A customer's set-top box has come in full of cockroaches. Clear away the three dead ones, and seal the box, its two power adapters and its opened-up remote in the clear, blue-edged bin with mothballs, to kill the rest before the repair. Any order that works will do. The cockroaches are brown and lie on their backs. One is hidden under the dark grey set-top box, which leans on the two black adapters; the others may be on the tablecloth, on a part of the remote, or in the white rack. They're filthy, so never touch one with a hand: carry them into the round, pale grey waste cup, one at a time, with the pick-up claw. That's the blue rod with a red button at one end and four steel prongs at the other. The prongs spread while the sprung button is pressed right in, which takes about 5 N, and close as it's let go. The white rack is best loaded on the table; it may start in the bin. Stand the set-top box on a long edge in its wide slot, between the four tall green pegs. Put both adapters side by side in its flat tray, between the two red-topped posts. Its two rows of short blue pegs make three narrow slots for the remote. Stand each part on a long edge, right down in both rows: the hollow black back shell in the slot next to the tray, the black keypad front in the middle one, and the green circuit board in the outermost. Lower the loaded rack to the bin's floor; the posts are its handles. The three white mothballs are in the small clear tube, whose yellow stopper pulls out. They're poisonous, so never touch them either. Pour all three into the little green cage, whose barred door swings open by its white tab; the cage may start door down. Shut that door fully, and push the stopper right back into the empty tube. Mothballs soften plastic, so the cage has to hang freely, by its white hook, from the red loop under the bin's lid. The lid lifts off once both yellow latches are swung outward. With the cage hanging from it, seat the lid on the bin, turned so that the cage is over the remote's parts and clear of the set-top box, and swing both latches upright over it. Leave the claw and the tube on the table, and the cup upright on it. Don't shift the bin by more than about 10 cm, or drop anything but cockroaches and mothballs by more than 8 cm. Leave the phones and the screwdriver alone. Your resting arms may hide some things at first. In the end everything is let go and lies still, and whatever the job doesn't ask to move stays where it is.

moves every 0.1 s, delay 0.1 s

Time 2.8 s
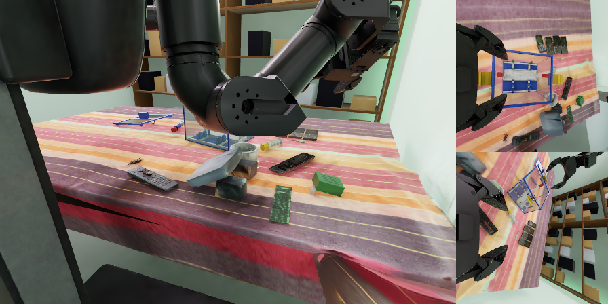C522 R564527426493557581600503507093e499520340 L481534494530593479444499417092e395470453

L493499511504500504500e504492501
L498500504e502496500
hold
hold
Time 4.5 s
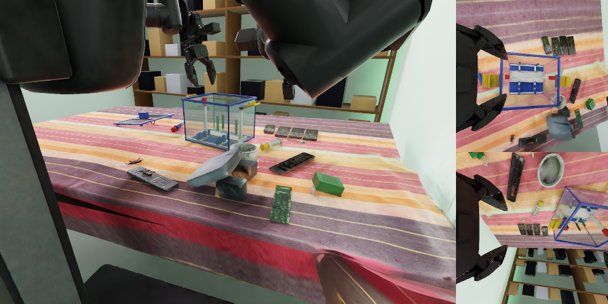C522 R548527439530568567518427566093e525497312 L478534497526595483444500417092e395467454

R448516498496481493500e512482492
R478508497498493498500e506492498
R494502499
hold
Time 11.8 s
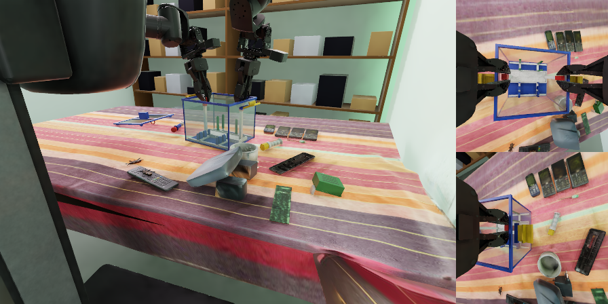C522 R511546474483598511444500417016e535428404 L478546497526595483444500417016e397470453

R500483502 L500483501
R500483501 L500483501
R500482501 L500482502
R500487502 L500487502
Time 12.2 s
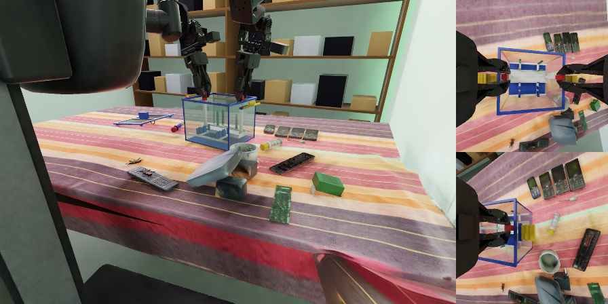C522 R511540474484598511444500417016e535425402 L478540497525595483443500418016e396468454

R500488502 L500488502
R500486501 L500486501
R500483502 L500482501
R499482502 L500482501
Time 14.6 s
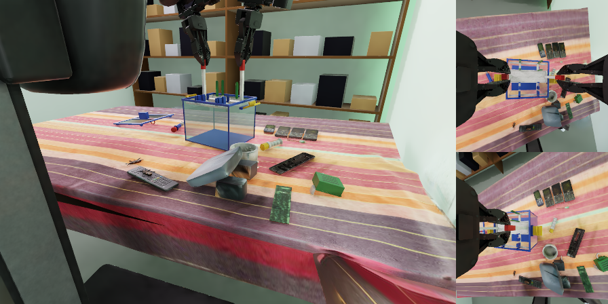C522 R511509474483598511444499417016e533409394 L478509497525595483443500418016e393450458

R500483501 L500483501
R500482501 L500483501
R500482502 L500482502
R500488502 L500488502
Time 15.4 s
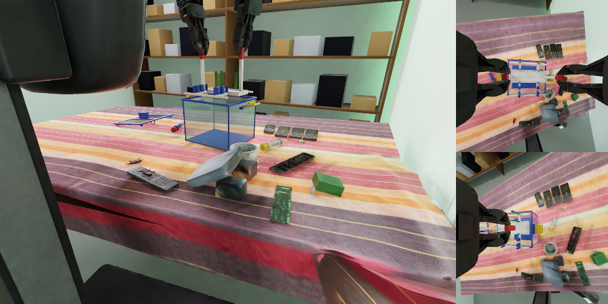C522 R510500472484598511443500418016e533404391 L477500495525595483443500418016e391443458

R491498488500502500490 L493498491
R490498488 L492498490500502500490
R490498488501501500490 L493498490
R491498488501502500490 L493498490500502499490
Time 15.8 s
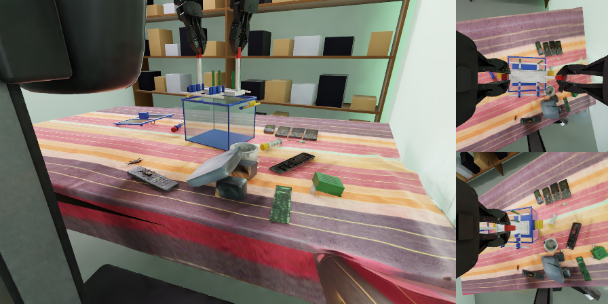C522 R507500467484598512441500419016e533403388 L474500491525595482441500419016e387443459

R492498489 L494498491
R492498490 L494498491e488493501
R492499489500501501490 L494499490500501500490e488493501
R490498489501502501490 L492498491501502500490
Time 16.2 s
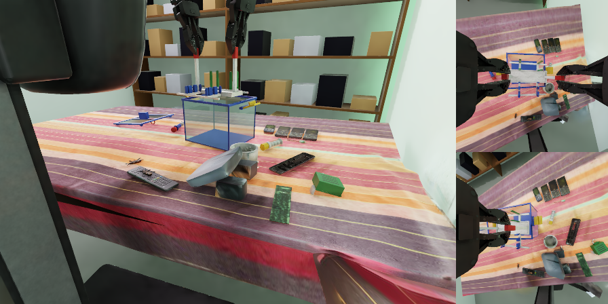C522 R504500462484598512439500421016e535402386 L472500487525595481440500420016e382442459

R490498488 L493498490
R490498488500501500490 L493498489500502500490
R492497490 L493498491
R492498490501501500490 L494498491500502500490
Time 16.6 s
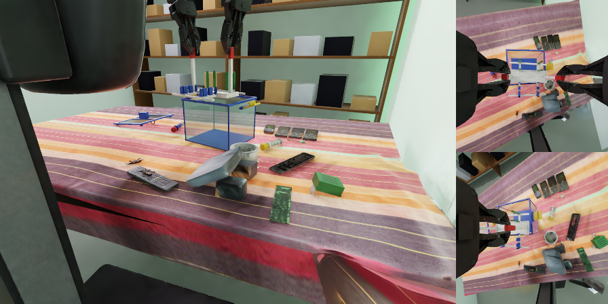C522 R501500457484598512437500422016e535401383 L469500483524595481437500422016e378442459

R491498489 L494498490
R491498488501502500490 L493498490500501499490
R490497488 L493498490500502499490
R491498489500501500490 L493498490
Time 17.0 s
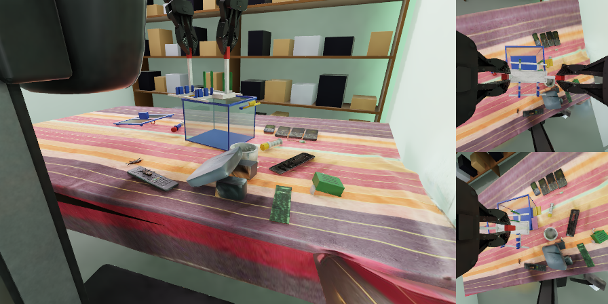C522 R498500453485598513435500424016e536400381 L467500479523595480435500424016e375441460

R492498490 L494498491
R492498489501501500490 L494498491500501499490
R491498488501502500490 L494498490500502499490
R491498488 L493499489
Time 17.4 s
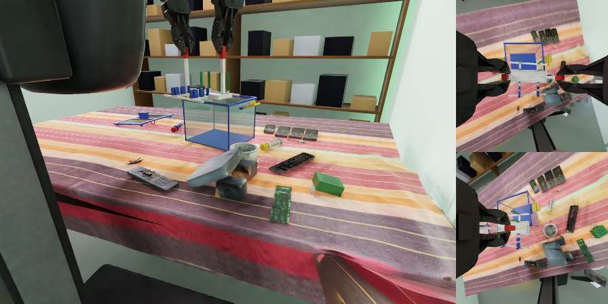C522 R494500447485598514433500425016e536399379 L464500474523595480433500425016e371442459

R491498488500501500490 L493499490500501500490
R491499488500502501490 L494498490500502500490
R492499490 L494498491
R492498490501501500490 L494498491500501499490
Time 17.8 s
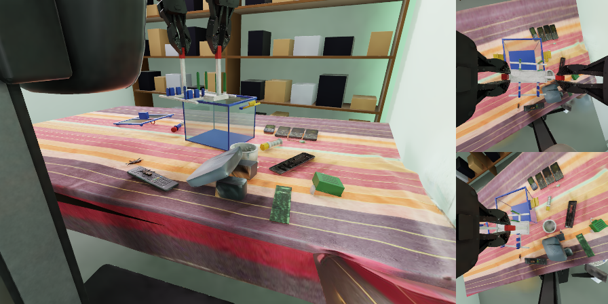C522 R491500443485598513432500427016e536398377 L462500471522595479432500427016e368442459

R492498489 L494498491500502499490
R491499488501502500490 L493498490
R491499488 L493499489
R491499488500501500490 L493499489500501500490
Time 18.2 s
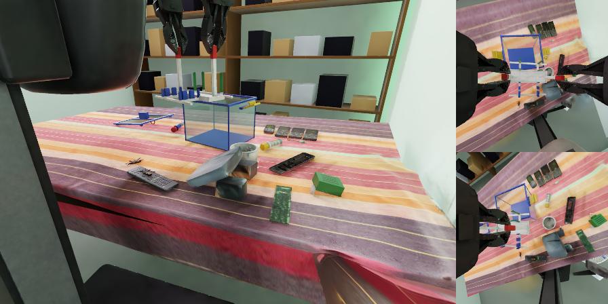C522 R488500438486598514430500428016e536397375 L459500467522595479430500428016e365442459

R492499490500501501490 L494499491
R492499490500502501490 L494499491500502500490
R492499489 L494498491
R491498488501501500490 L493498490500502499490
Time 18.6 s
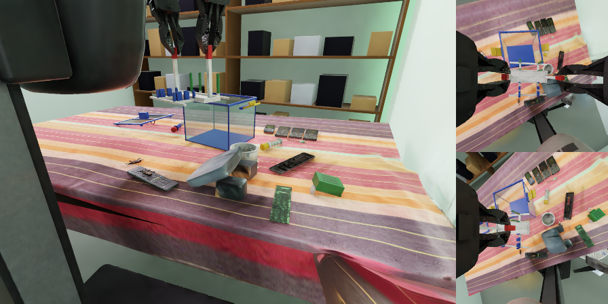C522 R485500434486598514429499430016e535395374 L457500463521595478429500430016e363442458

R491498488501501500490 L493498490
R492499488501502500490 L493498490500501499490
R493499489 L494499491500501500490
R493502490 L494501492500501500490
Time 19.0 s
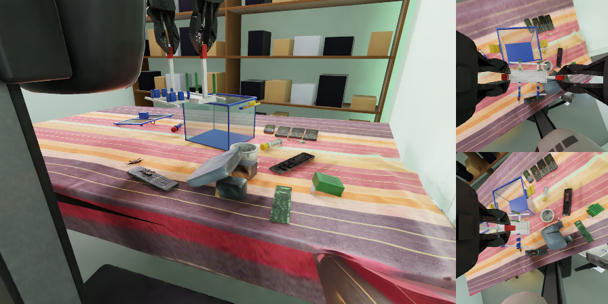C522 R482500429486598515427500431016e535394371 L454500458521595477427500431016e360442458

R492504490500501500490 L494504492500501500490
R493504490 L495504492
R495507492500501500490 L496507493500501499490
R495511493 L496510494
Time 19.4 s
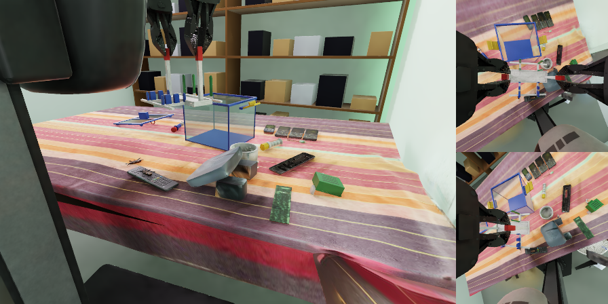C522 R479501425486598515426500433016e534393371 L452501455521595477426500433016e358443458

R495513492500501500490 L496512494
R496509494 L497509495500501500490
R497510496 L498509497
R498513497 L499512499
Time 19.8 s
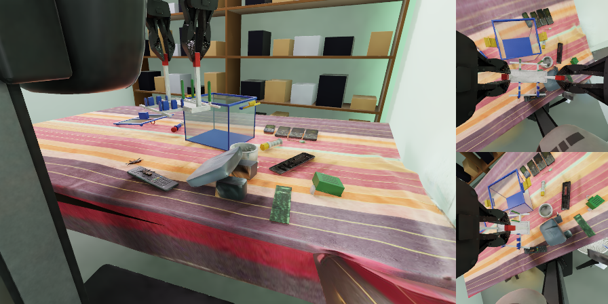C522 R478505423487598516425500433016e534393372 L451505453521595477425500433016e357445457

R498516496 L498515498
R498514497 L498514498
R499514497 L499514498
R499515498 L500514499
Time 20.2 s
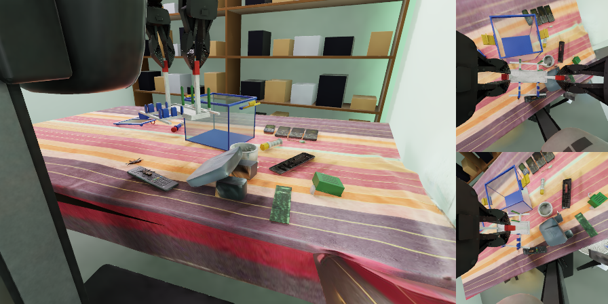C522 R477511422487598516425500433016e535395375 L451511453521595477425500434016e356447457

R499516498 L499515499
R499516499 L500515500
R499516499 L500515500
R499513499 L500513499
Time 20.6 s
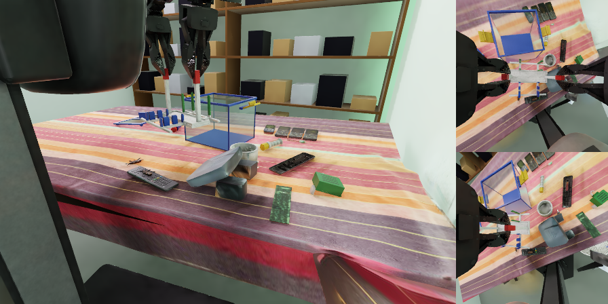C522 R477517422487598516425500433016e535398378 L451517453521595477425500434016e356450457

R499513498 L500513499
R500514499 L500513500
R499515499 L500515500
R499516499 L500515500
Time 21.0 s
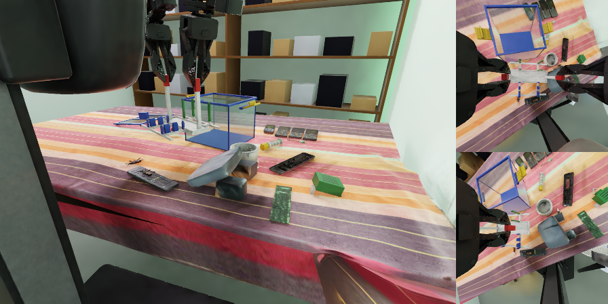C522 R477522422487598516425500433016e536401382 L451522453521595477425501434016e356452457

R499516498 L500515499
R499513498 L500513499
R499513498 L500513499
R500514499 L500514500
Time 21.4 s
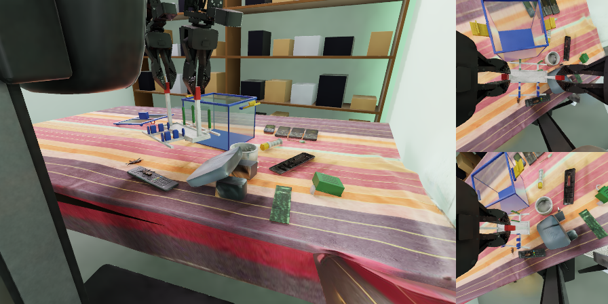C522 R477528422487598516425500433016e536404386 L450528453521595477425500434016e356455457

R500515499 L500515500
R500516499 L500515500
R499516499 L500515500
R499513498 L500513499
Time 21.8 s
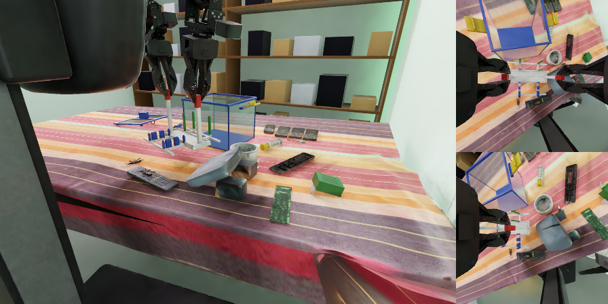C522 R477534422486598516426500433016e537408389 L450534453521595477425501434016e356458456

R500512499 L501512500
R500512499 L501511500
R500511499 L500511500
R500510499 L500509500
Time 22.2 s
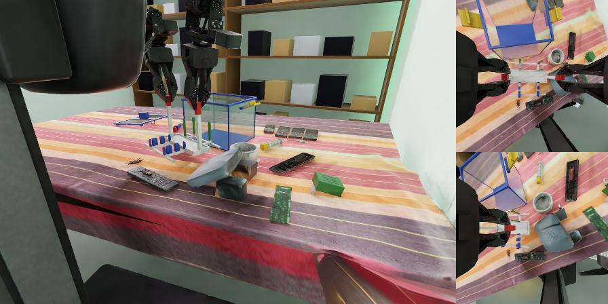C522 R477538422486598516426500433016e537411392 L450538453521595477425500434016e356460456

R500509499 L501508500
R500508499 L501508500
R500507499 L501507500
R500507500 L500506501
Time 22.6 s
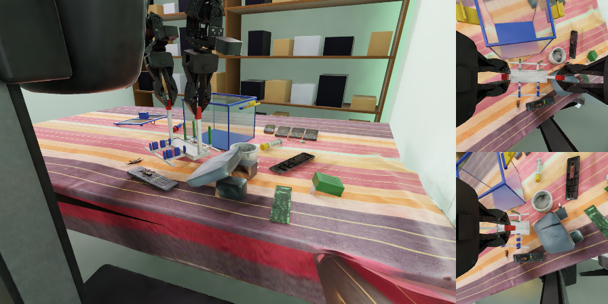C522 R477542422486598515425500433016e537413394 L450542453521595477425500434016e357461456

R500506500 L500506500
R500505499 L501505500
R500505499 L501505500
R500504500 L500504501
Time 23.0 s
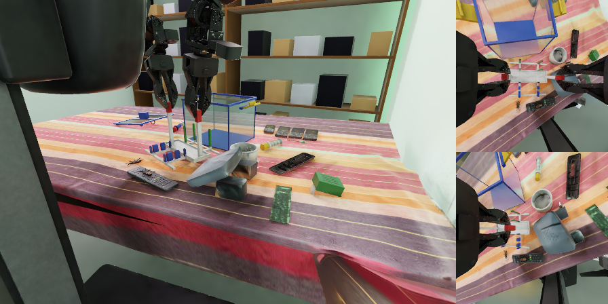C522 R477544422486598515425500433016e537415395 L450544453521595477425500434016e357462456

R500504500 L500503501
R500504500 L501504501
R500505499 L501505500
R500505499 L500505500
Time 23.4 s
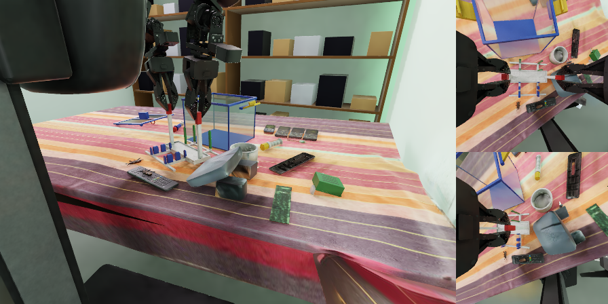C522 R477545422486598515425500433016e537416396 L451545453521595477425500434016e357463456

R499505500 L500504500
R500505500 L500504501
R500505500 L501505501
R500504499 L501504500
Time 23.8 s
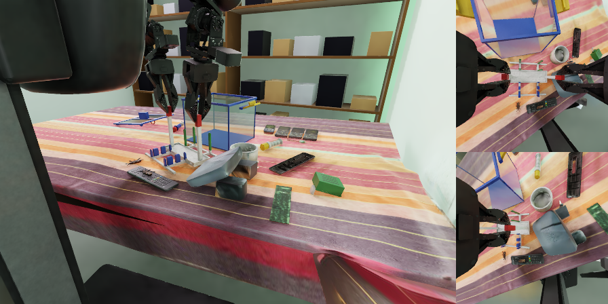C522 R477547422486598515426500433016e536417397 L450547453521595477425500434016e357464455

R500502499 L501502500
hold
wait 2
R499501500500501500515 L500501501500500500515
R499501500500501500515 L500501501500500500515
